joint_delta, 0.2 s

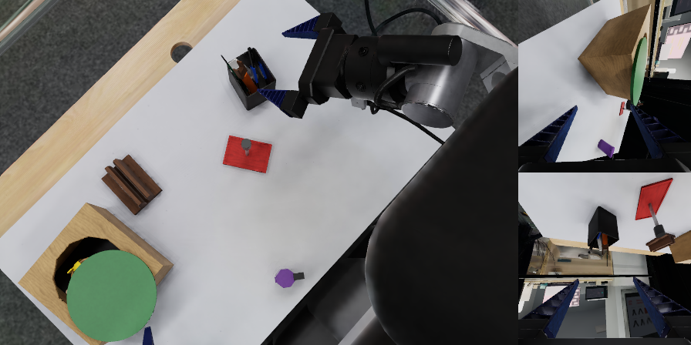R joints 14 -27 13 -123 -21 40 89, 366 -188 194, 69 25 -68, -34 94 0, 103. L joints -18 66 -102 -84 -98 55 -154, 205 290 78, 73 -40 -55, 44 -34 83, 103. Camera 176 60 995, 11 -12 -99, -74 -68 0

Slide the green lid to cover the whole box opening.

R500500500500500500500501 L490500499500505495499501
